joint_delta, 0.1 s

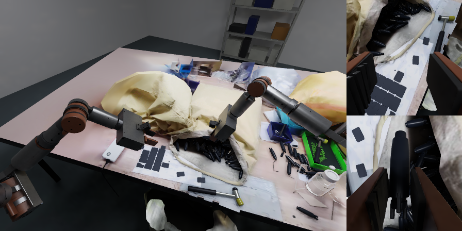R joints -32 58 42 -80 71 87 -22, 645 -199 180, 6 34 -94, 93 -35 -6, 18. L joints -120 -78 131 -114 -44 76 9, 582 69 244, 15 -73 -66, -98 -20 0, 41. Torso joints 465. Base. Camera 152 -2 751, 74 -2 -67, -1 -100 1

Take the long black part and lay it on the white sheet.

R478552484530501463394482 L500500500500500500500499 B500500500
